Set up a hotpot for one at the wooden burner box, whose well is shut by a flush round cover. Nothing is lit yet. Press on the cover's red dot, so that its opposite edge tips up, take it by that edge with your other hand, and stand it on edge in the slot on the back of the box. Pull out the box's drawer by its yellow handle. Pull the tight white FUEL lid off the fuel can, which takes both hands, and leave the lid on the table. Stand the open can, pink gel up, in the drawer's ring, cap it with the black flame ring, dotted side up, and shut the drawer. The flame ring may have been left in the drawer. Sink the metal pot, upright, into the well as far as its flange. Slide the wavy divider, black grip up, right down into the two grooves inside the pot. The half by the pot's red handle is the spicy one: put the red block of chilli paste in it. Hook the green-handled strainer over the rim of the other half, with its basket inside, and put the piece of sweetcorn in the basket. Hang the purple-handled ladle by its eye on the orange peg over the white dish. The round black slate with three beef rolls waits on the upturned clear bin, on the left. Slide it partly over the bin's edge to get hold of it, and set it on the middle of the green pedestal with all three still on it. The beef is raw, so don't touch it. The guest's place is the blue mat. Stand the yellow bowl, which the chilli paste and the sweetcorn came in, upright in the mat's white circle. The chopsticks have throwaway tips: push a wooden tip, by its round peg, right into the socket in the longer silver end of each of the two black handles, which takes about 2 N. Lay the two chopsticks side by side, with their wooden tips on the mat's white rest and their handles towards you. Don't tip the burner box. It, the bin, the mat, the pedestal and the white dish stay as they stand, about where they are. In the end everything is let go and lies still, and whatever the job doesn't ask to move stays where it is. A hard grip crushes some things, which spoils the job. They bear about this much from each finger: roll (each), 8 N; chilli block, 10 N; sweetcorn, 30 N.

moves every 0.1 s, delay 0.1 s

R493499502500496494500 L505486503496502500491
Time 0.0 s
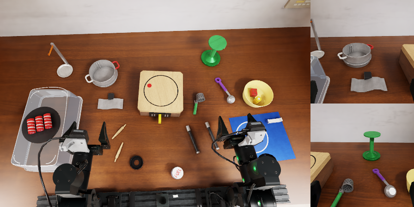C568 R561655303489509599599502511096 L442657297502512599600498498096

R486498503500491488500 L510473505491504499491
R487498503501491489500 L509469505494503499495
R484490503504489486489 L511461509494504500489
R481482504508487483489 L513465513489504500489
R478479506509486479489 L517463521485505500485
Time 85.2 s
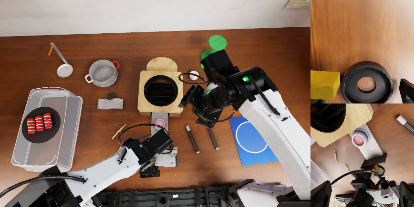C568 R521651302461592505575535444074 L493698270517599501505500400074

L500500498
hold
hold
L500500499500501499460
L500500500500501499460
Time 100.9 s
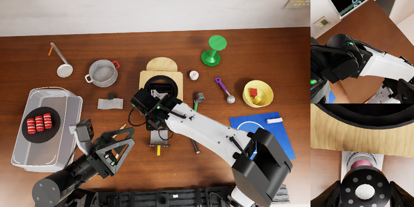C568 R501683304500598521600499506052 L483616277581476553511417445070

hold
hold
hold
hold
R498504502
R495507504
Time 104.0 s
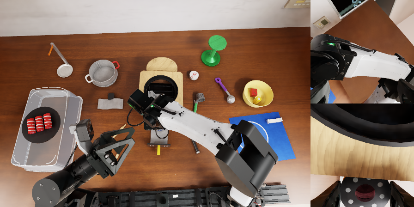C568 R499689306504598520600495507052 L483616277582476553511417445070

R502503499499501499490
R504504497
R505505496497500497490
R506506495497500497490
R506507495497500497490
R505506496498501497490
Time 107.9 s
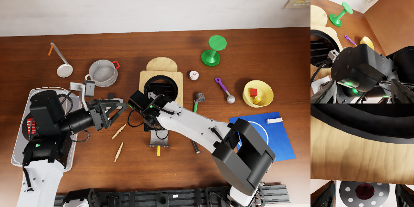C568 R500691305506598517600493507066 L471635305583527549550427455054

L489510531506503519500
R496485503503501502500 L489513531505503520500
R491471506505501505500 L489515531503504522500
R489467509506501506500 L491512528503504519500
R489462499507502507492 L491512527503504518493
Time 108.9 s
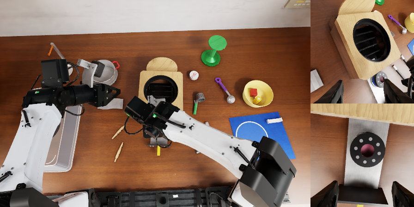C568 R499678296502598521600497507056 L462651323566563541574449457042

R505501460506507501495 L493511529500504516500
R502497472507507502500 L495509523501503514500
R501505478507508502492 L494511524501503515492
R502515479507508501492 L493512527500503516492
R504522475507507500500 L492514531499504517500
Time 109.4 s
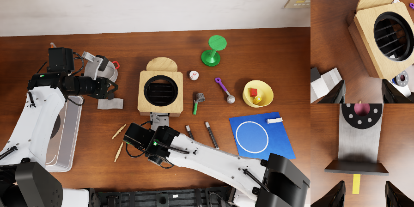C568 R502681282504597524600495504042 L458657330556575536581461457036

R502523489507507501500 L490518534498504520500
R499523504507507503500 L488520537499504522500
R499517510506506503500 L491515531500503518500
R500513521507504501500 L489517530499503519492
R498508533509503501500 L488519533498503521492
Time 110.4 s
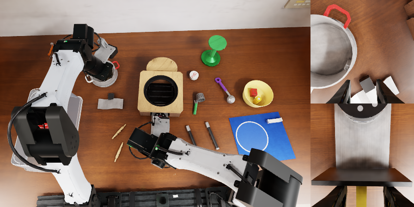C568 R500692289500594535600501497040 L449674350519595523589493454027

R500496547512499498500 L500514513500502506500
R498495544512499498500 L503503512503502504500
R497494539511499499500 L505498512504502502500
R497494529509500499500 L506497511503502502500
R497494526507500499500 L506498509503501501500
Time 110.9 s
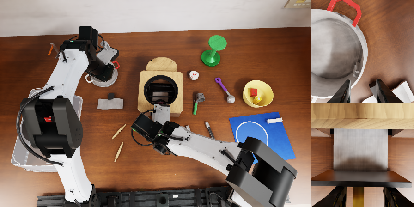C568 R501693302500590543600501497040 L446679352514597521589497454027

R497494525507500499500 L506498509503501501500
R497494526507501499500 L505500506
R497494522506501499500 L503500505
R496494521506501500500 L501501503
R495494521505501501500
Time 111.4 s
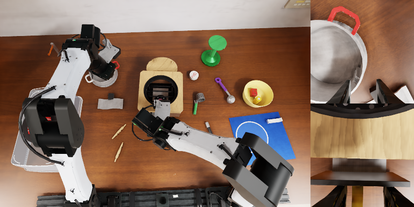C568 R502693307501589545600499498040 L448678354513596523588499453027

R495494520505501501500
R494494520505500501500
R493494520505500500500
R493494518505500500500
R494494515504501501500
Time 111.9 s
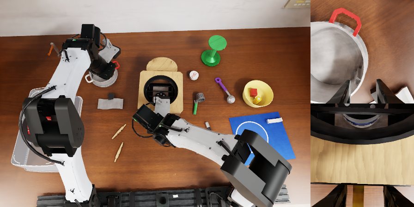C568 R502693310501589546600499499040 L448678354513596523588500453027

R495494513504501501500
R495494513504501501500
R495495512504501501500
R495495512504501501500
R497495510504501501500
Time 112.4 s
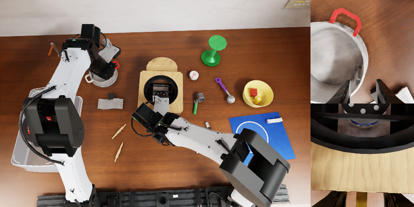C568 R501693311501588547600499499040 L448678354513596524588500453027

R499497507
R500498504
R500499502
R500499502
R500499502
R500499502
R500499502
R499491495 L501510497497500500500
R497484489503501500500 L502517495496500500500
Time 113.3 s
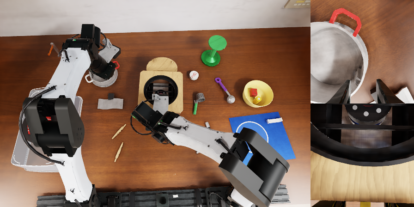C568 R500692313500587549600500499040 L448679354513596523588500453027

R497481488503501501500 L502520494495500500500
R498481483 L502519497497500500500
R498482480499501503500 L502515501
R499485478498501503500 L502512503
R499489480497502503500 L502510501
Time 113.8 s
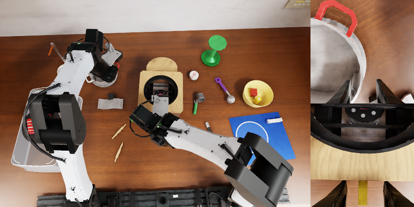C568 R501688311504586551600497498040 L449685354513597521588498453027

R498491484498501503500 L501508502500500500500
R497492487498501504500 L501506504501500500500
R496492489499500504500 L501506505501500500500
R497492489499500504500 L501508504501500500500
R497492489498500504500 L501507504
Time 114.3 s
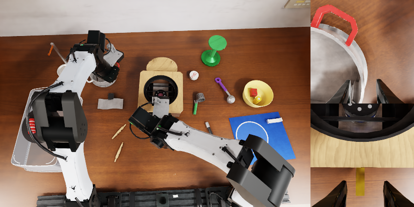C568 R501687309505586551600496497040 L450688356513597522588499453027

R497493489498500504500 L501505502
R497495491498500503500 L500503500
R498500492498499502500
R500503494
R501504495
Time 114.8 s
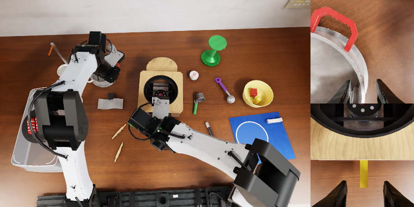C568 R500684307502586551600500496040 L450690357513597522588499453027

R502504496
R503505497
R502504498
R502502499
hold
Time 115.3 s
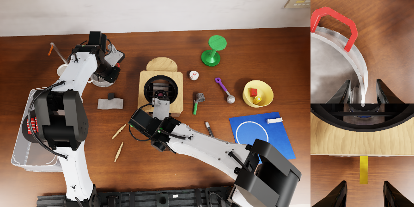C568 R500685306502587550600500497040 L450690357513597522588499453027

hold
hold
L500500501501500500474
L500500501501500501474
L500500499500500501493
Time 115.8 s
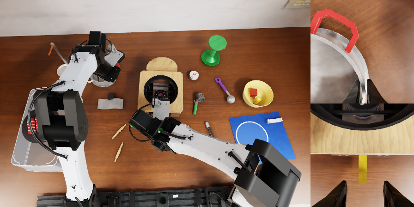C568 R501685306502587550600500497040 L450690357513596523588499453006

hold
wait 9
R507496500498500501500 L500485502502500499497
R515492500496500502500 L501471506504500499497
R517491499496499503500 L501463509506500500497
R526489499494499502500 L509451508507502499497
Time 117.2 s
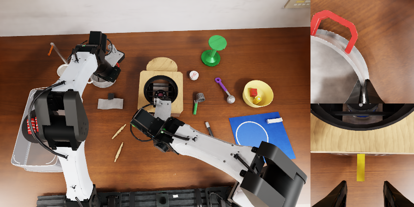C568 R502683306500587550600502497040 L450689356513597521588499453005

R533488496492498501500 L516440508510504499497
R535487495492497501500 L521432510512505498497
R536486495492496501511 L525426510514507498497
R537488495491495500511 L526424508515507498497
R538489495490495499506 L527427503514508497497
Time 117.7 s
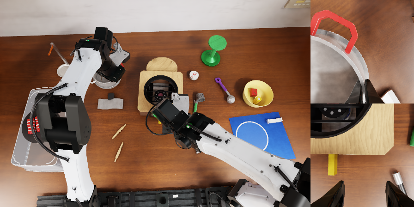C568 R516676305497590544600504497048 L457681351513598516585497448005

R537490500490494499500 L528431502513508497497
R536491505489493499500 L528433501512509497497
R536491510489493500500 L528434501513509497497
R521489511493493501500 L521442505513507497497
R516491518494493502500 L523446502512507496497
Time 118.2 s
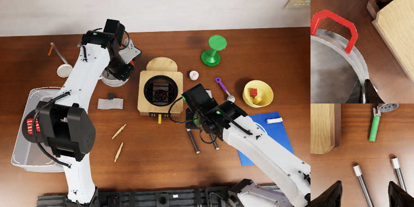C568 R534673306500595532600500499051 L467669346515598515579497439005

R520496522491493502500 L526448497511508496497
R528501527488494500500 L532448491510510496497
R518504520490494501500 L526451497511508496497
R513505524491493502505 L527453495511508496497
R512506529490494502505 L529458491510509496497
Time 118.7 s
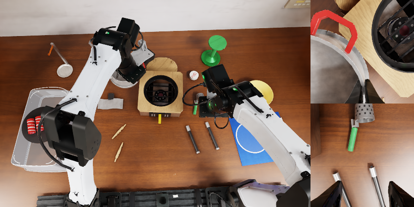C568 R544672313500598522600499503052 L478663341516598512572497431005

R517508536489495502500 L532460486508511496497
R518510537490495501500 L536469483508512496497
R518509539491495502500 L535478483506511496497
R517510539491495501500 L533486483505511496497
R511509528494496502500 L523486491505507496497
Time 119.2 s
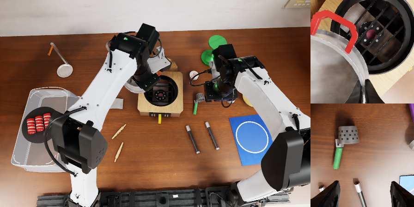C568 R552674327501599510600498507055 L490662332517598509562497422005

R507508520494496502500 L523488493506507495497
R505505514494497502500 L524488496507507495497
R505505516495498502500 L525489494507507495497
R505507513495499502500 L524487495507507495497
R504507510495499502500 L518484498507505495497
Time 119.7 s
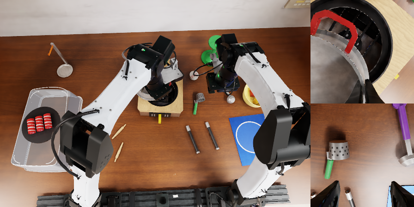C568 R555676334502600504599498511055 L500667327517598507554496416005

R503506508496500503500 L515483500506504494497
R502506506497500503500 L514483501506504494497
R502505504497501503500 L514484501506504494497
R501506503497501503500 L514484500505504495497
R501506504497501503500 L514484500505504495497
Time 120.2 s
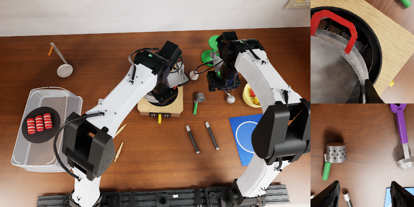C568 R556676335502600503599498513055 L504669325518598508551498414005

R501506504497501503500 L514485501505504494497
R500505502498501502500 L514485502505504494497
R499503501 L511483503505503494497
L509482504504502495497
L507481505505502495497
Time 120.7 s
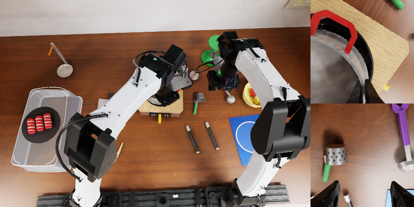C568 R556677336500600501599500512055 L507670323518598508548498412005

L507481506505502494497
L507481506505502494497
L507481506505502495497
L505481505504501495497
L505482505504501496497
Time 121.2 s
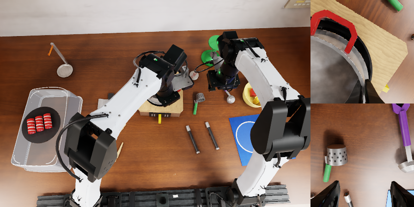C568 R556677336500600501599500512055 L507670323519598508547498412005

L504483505504500496497
L503486505504500497497
L502491504
L501497503
hold
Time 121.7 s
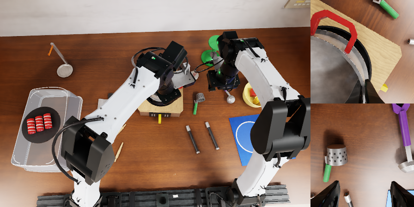C568 R556677336500600501599500512055 L508665324523597511546499411005

L499502501
L499502501
L500502501
L500502500
L500502500
L500502500
L499502500
L499502500
L500502500
L500502500
L499502500
L499502500
L500502500
L498506498498501500497
L496510496
L496513494497502500497
L494514491496503501497
L495513492496502501497
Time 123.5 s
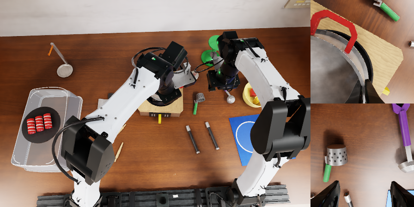C568 R556677336500600501599500512055 L509666325524596512545500411005

L496513496498501500497
L497514497
L495515496
L495512495
L495510495
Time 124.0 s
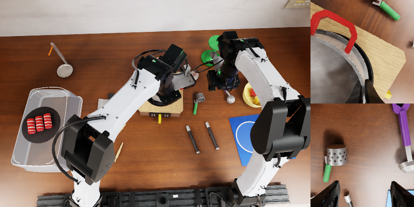C568 R556677336500600501599500512055 L509669325525596512544500410005

L495510494
L495509494
L494509494
L494509495
L496507496
L497504498
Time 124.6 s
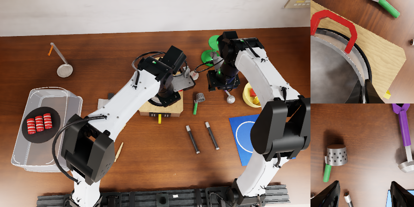C568 R556677336500600501599500512055 L509671324524596510544499410005

L497502499
L498501500
hold
hold
hold
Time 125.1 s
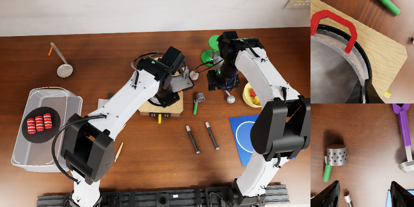C568 R556677336500600501599500512055 L508671324524597509544498410005

hold
L499500500
L498499501501500499497
L498499501
L499498501
L500495501
L501495501
L501495501
L501495501
L500496500
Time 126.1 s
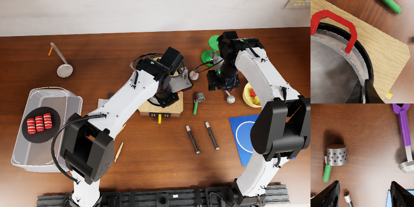C568 R556677336500600501599500512055 L508672324524597509544498410005

L500497500
hold
hold
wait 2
L499506499499500501497
L499509498
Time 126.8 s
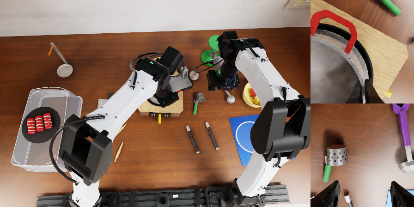C568 R556677336500600501599500512055 L508671324525596510544498410005

L499511497498500502497
L499508497
L499508499
L500511499
L500511499
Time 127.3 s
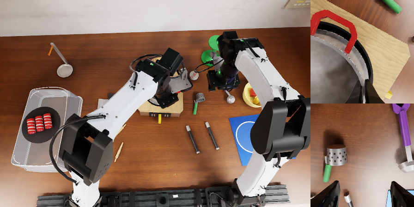C568 R556677336500600501599500512055 L507673323525596510544498410005

L500512500499500501497
L501514501500500500497
L500512501
L500509500
L500505500
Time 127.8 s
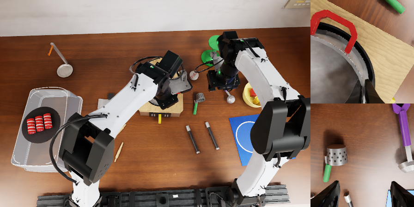C568 R556677336500600501599500512055 L508675324525596511544498410005

L500505500
L500505500
L500505500
L500505500
L500504500
L500504500
L500504500
L500504500
L500504500
L500504500
L500504500
L500503500
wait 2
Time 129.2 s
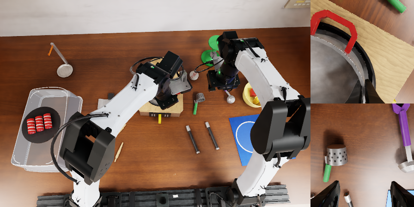C568 R556677336500600501599500512055 L508677324525596510544498410005

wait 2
R488502502 L500500500500500500514
R475505504501499500500 L500499500500500500513
R465511505 L500500500500500500509
R458514505
R471517504 L499485502502500499500
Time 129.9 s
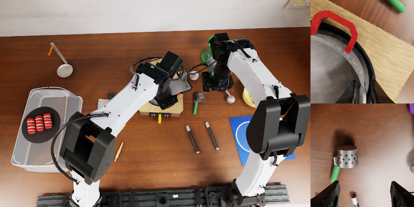C568 R549680336500600499599500514055 L508677324525596510544498410016

R486519502501504501500 L498470504504500498500
R497517499499504500500 L498464505505500497500
R499513496498503500500 L484469505504503499510
R499509497 L469476503502506503510
R499505498 L466482503501507504505
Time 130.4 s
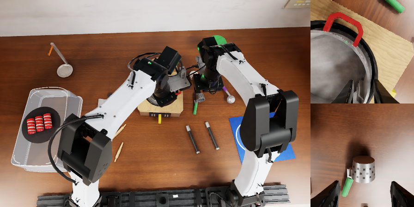C568 R544685337500600500599500513055 L505672325524597510543499410024

R499504498 L465486505502509504514
R499504498 L463488505502510505514
R499504498 L458489505502511506507
R499502498 L468488504503509505500
L468490505504511505514
